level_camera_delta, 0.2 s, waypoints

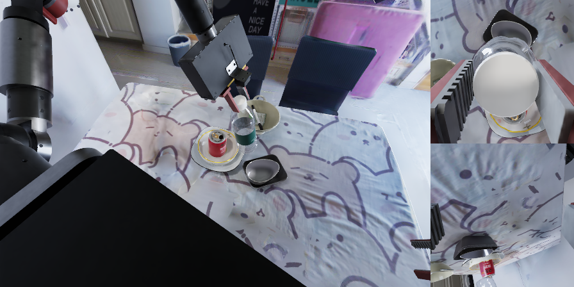R 446 502 55, -60 79 14, -56 -29 -78, 70. L 58 332 359, 44 89 -10, -59 21 -78, 33. Base. Head 34 54. Camera 665, 0 81 58, 100 0 0

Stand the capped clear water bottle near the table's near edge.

R500500500500500500501 L497533393498525510493 B500500500 E500500
